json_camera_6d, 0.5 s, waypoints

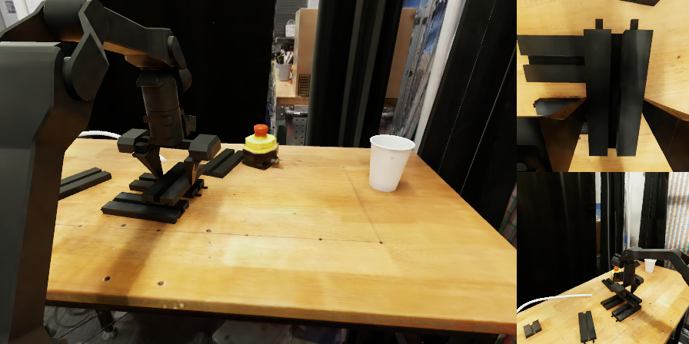R -167 11 594, 1 87 50, 97 10 -20, 59. Camera 325, 1 -90 -43
{"arm": {"position": [-0.167, 0.011, 0.594], "rotation": [0.225, -0.485, 0.845, 0.974, 0.101, -0.201], "gripper": 0.059}}

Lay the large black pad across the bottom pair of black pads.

{"arm": {"position": [-0.167, 0.028, 0.602], "rotation": [0.225, -0.487, 0.844, 0.974, 0.107, -0.198], "gripper": 0.019}}
